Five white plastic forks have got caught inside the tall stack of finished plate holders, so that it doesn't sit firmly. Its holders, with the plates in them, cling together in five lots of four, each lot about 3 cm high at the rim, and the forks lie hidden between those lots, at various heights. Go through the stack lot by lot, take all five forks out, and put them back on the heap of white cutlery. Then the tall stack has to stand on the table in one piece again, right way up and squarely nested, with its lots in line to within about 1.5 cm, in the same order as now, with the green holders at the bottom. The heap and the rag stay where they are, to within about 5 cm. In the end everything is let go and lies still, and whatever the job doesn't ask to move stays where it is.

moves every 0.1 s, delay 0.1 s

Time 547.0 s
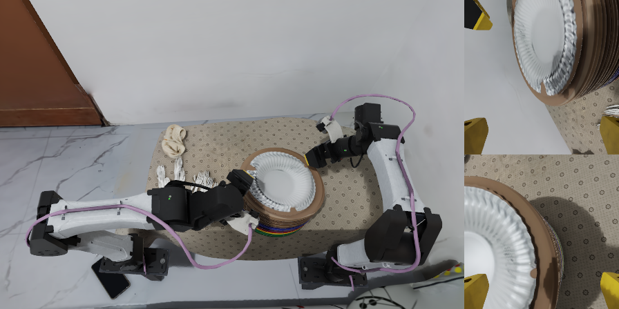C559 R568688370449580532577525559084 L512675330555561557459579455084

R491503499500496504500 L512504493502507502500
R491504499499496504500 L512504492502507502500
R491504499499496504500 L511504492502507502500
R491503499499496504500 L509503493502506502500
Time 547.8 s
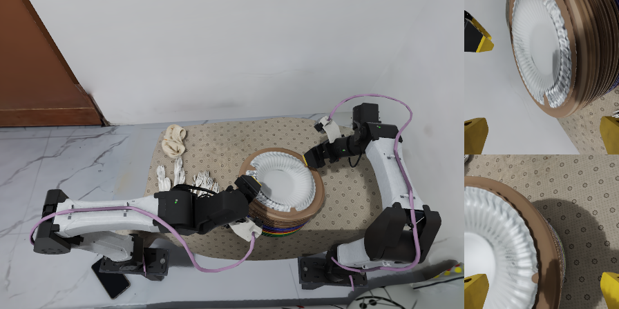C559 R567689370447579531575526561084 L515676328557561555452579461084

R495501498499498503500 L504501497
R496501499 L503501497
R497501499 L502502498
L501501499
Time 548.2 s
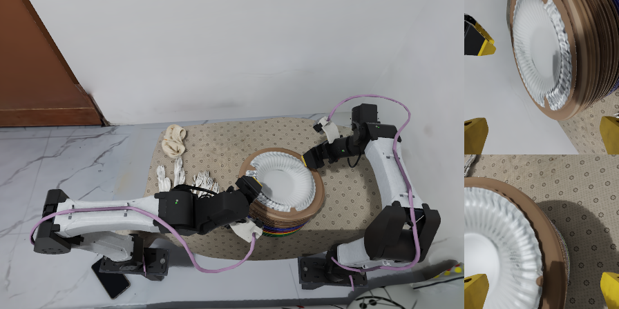C559 R566689370445578529573528563084 L516676327558561554452579462084

hold
hold
hold
R499506498 L500507500503500497500
R496513496 L501515500505500495500
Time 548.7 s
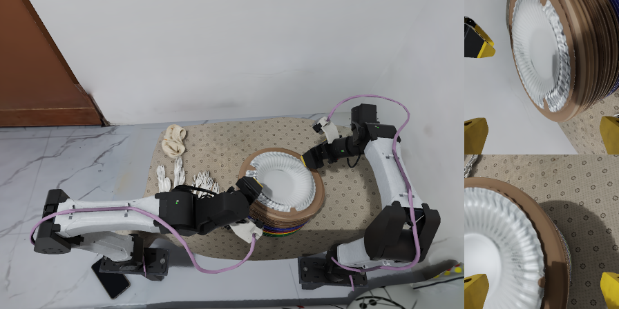C559 R565689370444578529573528563084 L517677327559561553452579462084

R494518494 L500526500510500490500
R493516495 L501526502514500483500
R497506499504501499500 L503510504513499482500
R497503500505502499500 L508502506514498479500
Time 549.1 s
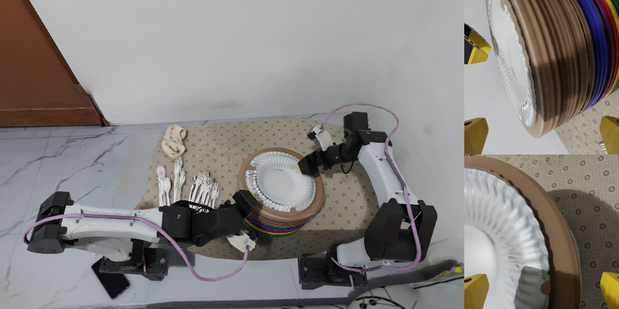C559 R563698367443579525571532563084 L514695325563554556454584471084

R497503500506502499500 L513493507515497476500
R497504498504502499500 L509495506513497479500
R495500496504503499500 L510493510510497483500
R493496496504503499500 L514487513507497485500
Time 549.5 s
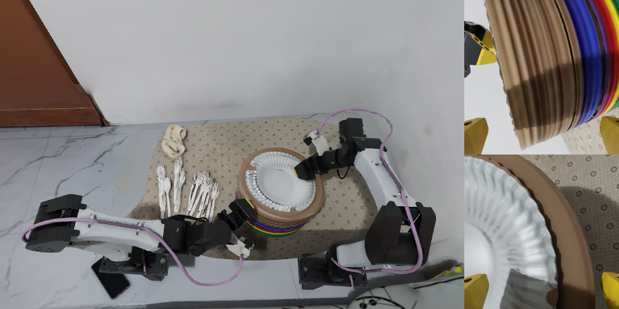C559 R560701365443578525571531564084 L517700325570539560465592480084

R495494496504503498500 L511486511505497488500
R496493496503503498500 L509489512504497491500
R495493495502503499500 L508490513502497494500
R494493493502502499500 L507493514502497496500
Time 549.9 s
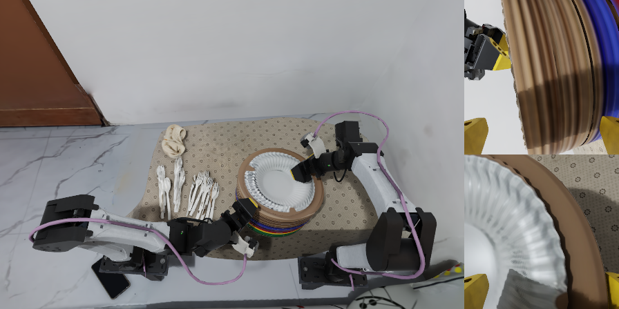C559 R558701365444578528572528564084 L520699327572533561471594482084

R495493493 L506494510501498497500
R493493491 L505491506501499496500
R493493489 L504489504500499496500
R492493488 L503489505500499496500
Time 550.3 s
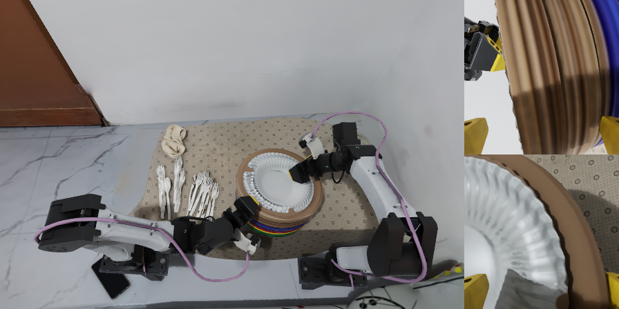C559 R557701364445578529572526564084 L520699328571533562471594483084

R492493488 L503490505500499496500
R493493489 L503490505500499496500
R494494489 L503490505500499496500
R494494489498500502500 L502490505501498496500
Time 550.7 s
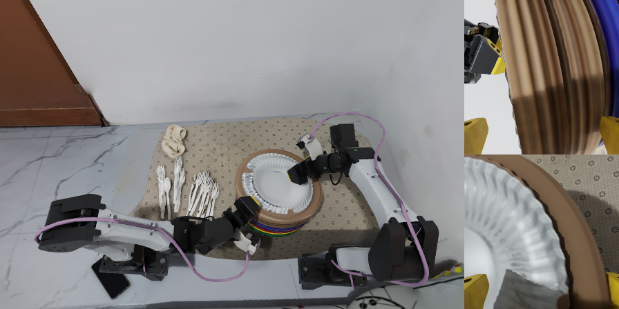C559 R557701364447579531573525563084 L521700328572534561471594483084

R494494489498500503500 L502490504501498496500
R494494489498500503500 L502490504501498497500
R494493489498499503500 L502491504501498497500
R494493490498499503500 L502492503501498497500
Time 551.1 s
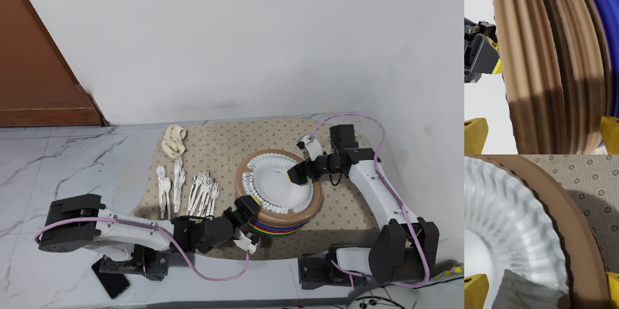C559 R556700363447579532574525562084 L521699329572533561471594482084

R495495492498499503500 L502492502501499497500
R496497494498499502500 L502492501501499497500
R497498496 L502492501501499497500
R497499498 L502493501501499497500
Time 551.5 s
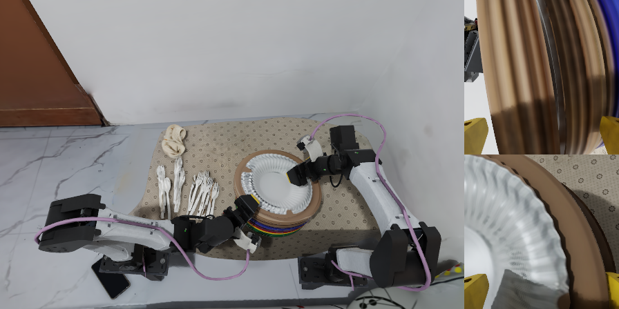C559 R556700361446579530574526562084 L521699329571533562472594482084

R498499499 L502493501500499497500
R498498500 L502494501
R498498500 L501494500
R499499501 L501496500
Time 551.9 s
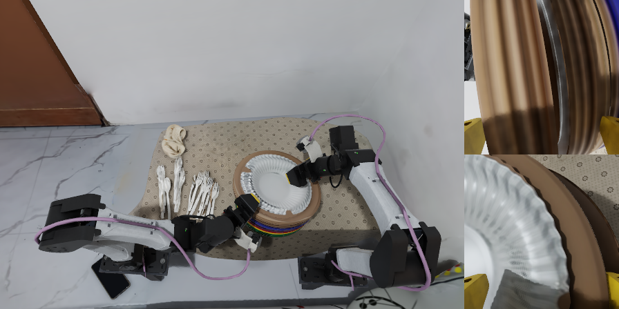C559 R554700359444578527572529563084 L522696330572530563475595483084

R503499506 L498504498
R506499508503502498500 L496512497499501504500
R506499509503502498500 L495514497499501505500
R506500508503502498500 L495514497499501505500
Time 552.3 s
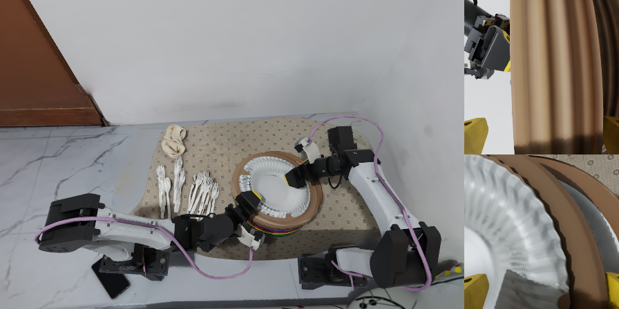C559 R553699359443578526571531563084 L522694330572527564479596483084

R505499508503502498500 L488508487499501505482
R505500507503502498500 L480503477499501505482
R504499507503501498500 L482504480499501505460
R504500506502501498500 L486511488499501507460
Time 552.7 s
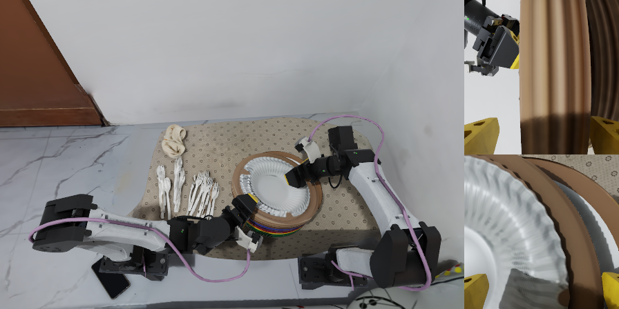C559 R554699360443577527571530563084 L520689325574524562483597483051

R503500504 L491522497499500510460
R503502503 L492522499500500509468
R502503501 L494519498500500508471
R502502500 L494519498500500508471
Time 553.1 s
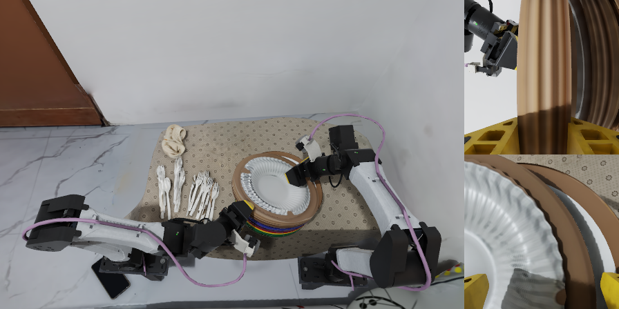C559 R554699361444578529572528563084 L519690325574526563481597483030

R501502500 L494517499500500507471
R506492505 L494516500500500507490
R511482509 L495515499500500507490
R517473514 L497509498501501505490
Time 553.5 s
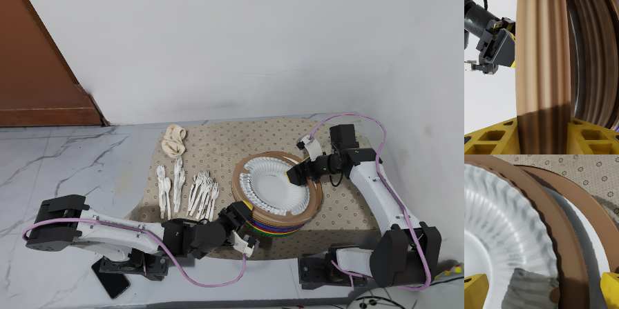C559 R556696363445578532573526563084 L518691325573526563480597483029

R519472512497498500500 L496506499502500503490
R519474509495497501500 L496502499503500501490
R512484501494496502500 L497501499503500501490
R511485500493496503500 L497493499505500498490
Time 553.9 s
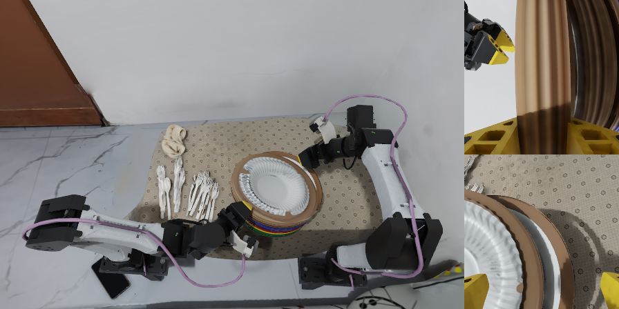C559 R565685372448578536575522562084 L518691325573525563481597483029

R510486500493496503500 L497487499507500496490
R511484504493496503500 L498482499508500493490
R509486502494496503500 L499478500508500492490
R505491498493496504500 L500475501508500491490
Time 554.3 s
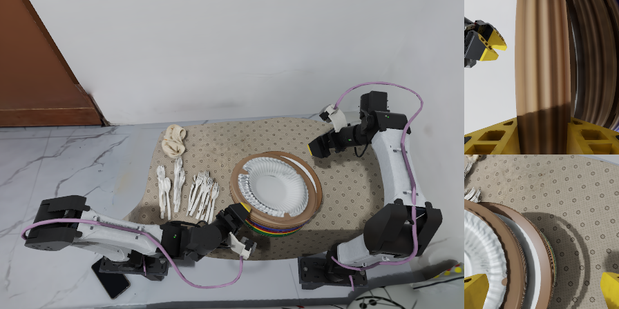C559 R571678376448578534575522563084 L517692324574522563481597488029

R502494495493497504500 L501472501507499490490
R500496495494497504500 L502470501506499489490
R499497495494497504500 L502469501506499488490
R499497496495498504500 L503467501506499487490
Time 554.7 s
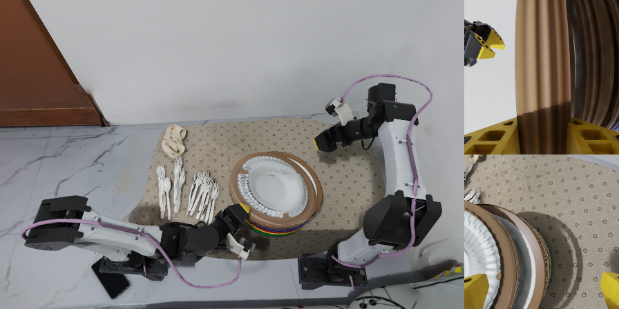C559 R573675377448579533574522563084 L516692324574520564481598490029

R499497497495498504500 L503466501506499487490
R499498497495498505500 L504464501505499486490
R499497497495498505500 L504463501505499485490
R498500496495498505500 L504463501504499485490
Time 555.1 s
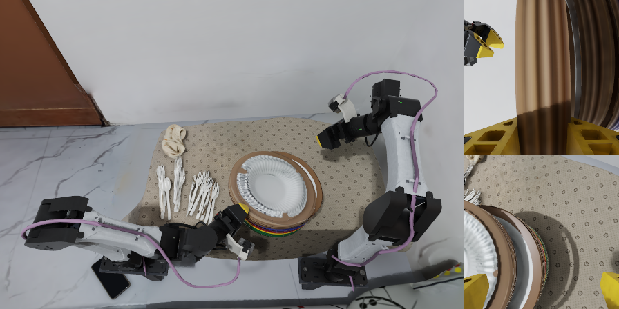C559 R575673379448579533574523563084 L515692325574519565481598493029

R496501495495498504500 L505463500504500485490
R494502494495498504500 L505463500503500485490
R493503494495498504500 L505463500503500485490
R494503494495499504500 L505463500503500485490
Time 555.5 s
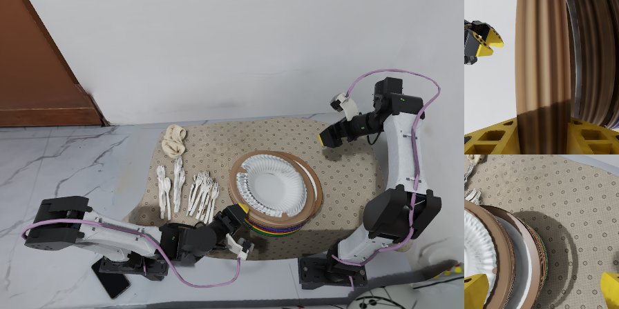C559 R576673379448579532574523563084 L515692325574518565480598495029

R494503494495499504500 L505464500502500485490
R494503496496499504500 L505465500501500484490
R495502497497499503500 L505466500500500484490
R497501498 L505468500500500485490
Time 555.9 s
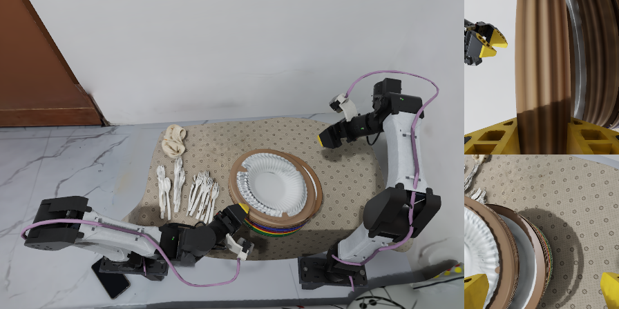C559 R575674378445578529573528563084 L516689325575515565483599497029

L505473500500500487490
L505478499499500489490
L504484499499500492490
L503490499499500495490
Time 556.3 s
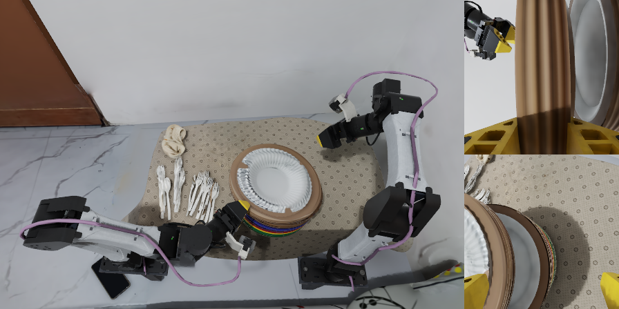C559 R574674377444578528572529563084 L516683325575509565492600497029

L501497500
hold
L500503500
L500503500
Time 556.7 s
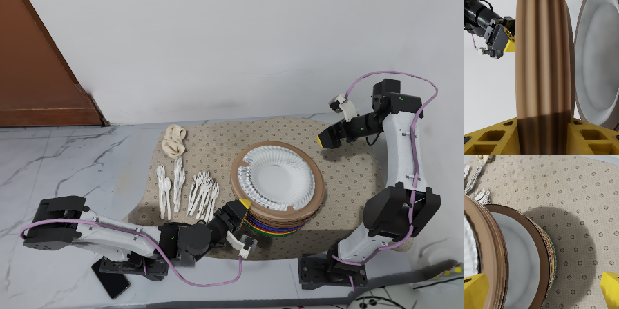C559 R574674377444578528572529563084 L517682325575507565494600496029

L500503500
L500503500
L500503500
L500503500
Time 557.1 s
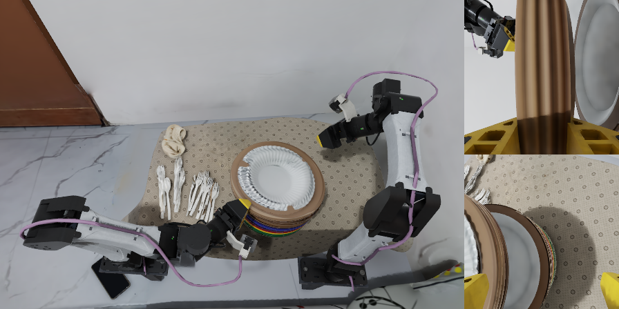C559 R574674377444578529572529563084 L517682325575507565495600496029

L500503500
L500503500
L494503510
L487503520
L480503530
L475505534
L476511533501503504490
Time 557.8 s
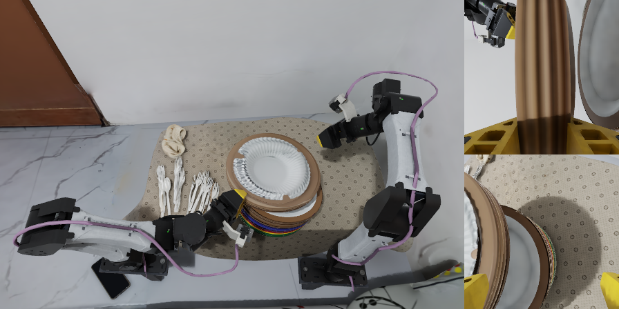C559 R574674377444578529572529563084 L511679335572505569499600494029

L486514520501506505490
L488515517501508506490
L487514518500508505490
L483512523500508504490
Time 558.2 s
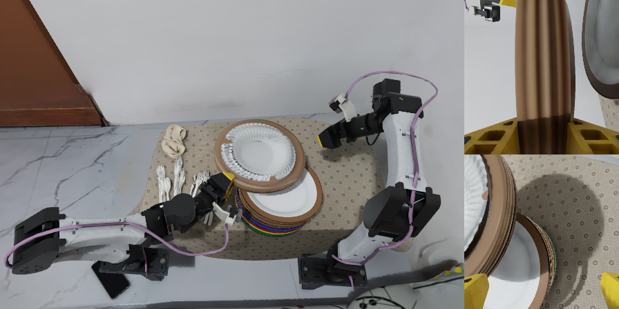C559 R574674377444578529572529563084 L504681347572507569496600494029

L486509518501506503490
L486510516501507503490
L485511516501509502490
L481511520501509502490
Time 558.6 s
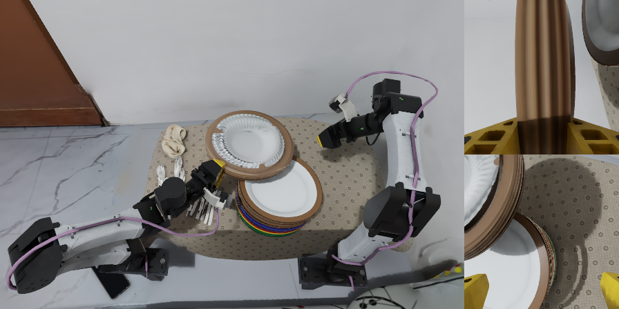C559 R574674377444578529572529563084 L497682357571509570495600492029

L484509515501507501490
L486508513502508501490
L486509513502510500490
L482511517503510500490
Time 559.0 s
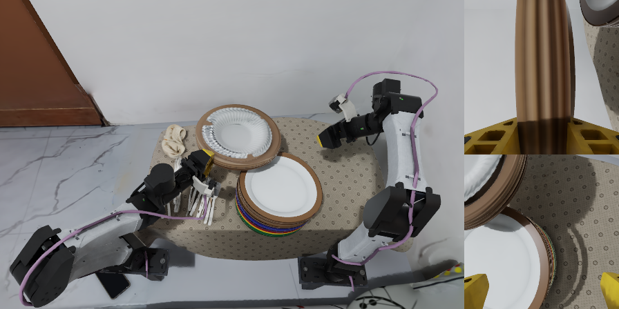C559 R574674377444578529572529563084 L488685367571511569495599490029

L485507513504507500490
L485506510504508500490
L484505509505509499490
L478508513505510499490
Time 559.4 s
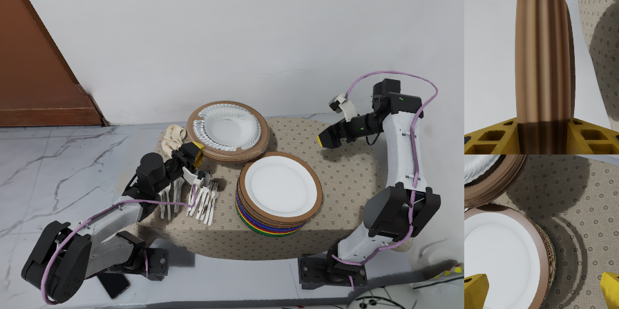C559 R574674378444578529572529563084 L482688373572511569495599489029

L482507510505507500490
L483507508505508500490
L482506507506509500490
L477509509506510500490
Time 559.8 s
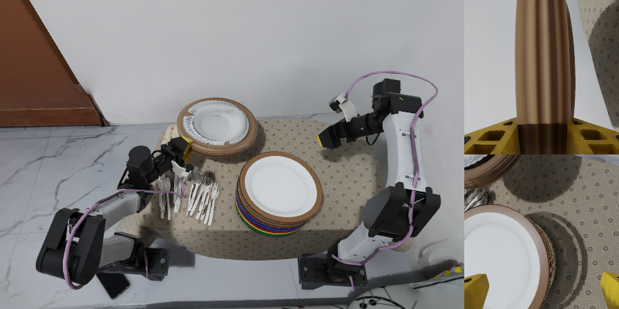C559 R574674378444578529572529563084 L471693381571511569496599488029

L481507508506507500490
L482504507507508500490
L481502507508509500490
L476506509507509501490
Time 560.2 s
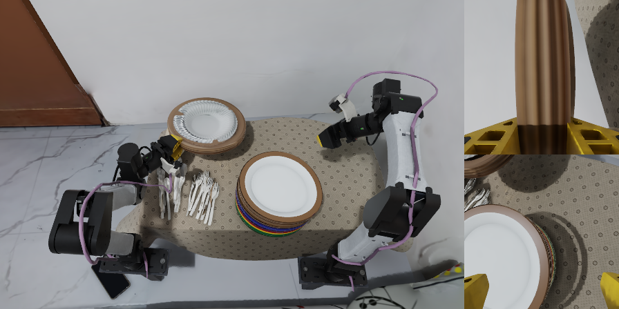C559 R574674378444578529572529563084 L463697386572510569497599488029

L480505506506507501490
L482508505505507501490
L484510503504508501490
L483513504503508501490
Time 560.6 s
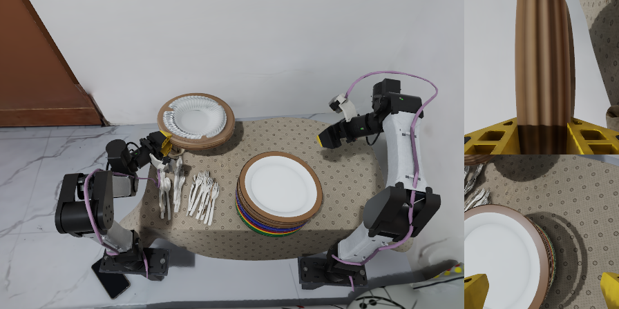C559 R574674378444578529572529563084 L452700392572508569498600491029

L482513503502507501490
L488511500502507501490
L493510498501507501490
L496511496500507501490
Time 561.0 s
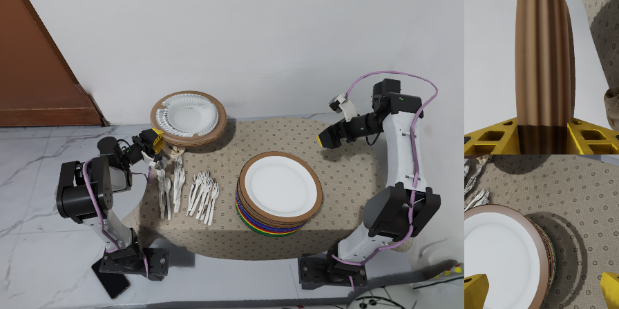C559 R574674378444578529572529563084 L446701395572506569497600494029

L497512496499506500490
L496513496499505500490
L496514496498505500490
L496513496498505500490
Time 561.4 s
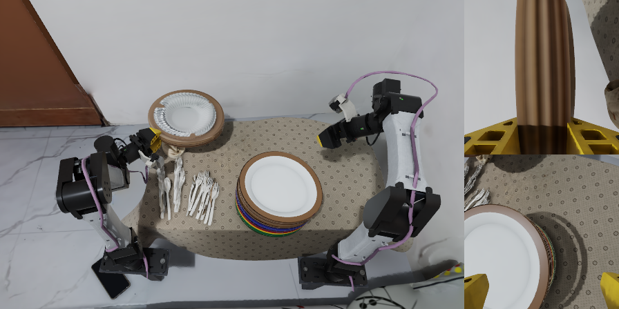C559 R574674378444578529572529563084 L444702396573506568497600495029

L496513496498505500490
L499513495497505499490
L502513493497504499490
L504511493497504499490
